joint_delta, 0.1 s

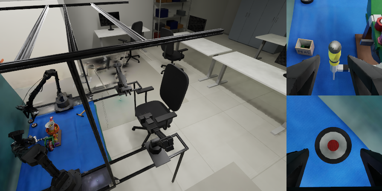R joints -68 -12 50 29 25 -50, 291 -308 105, 36 37 -86, 73 -68 1, 65. L joints 43 -2 32 -79 33 102, 211 63 205, -4 -87 -50, -100 4 2, 34. Camera -346 1033 1182, -32 -70 -63, -91 42 0

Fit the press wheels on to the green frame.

R498512500512498489501 L509478509511508488501
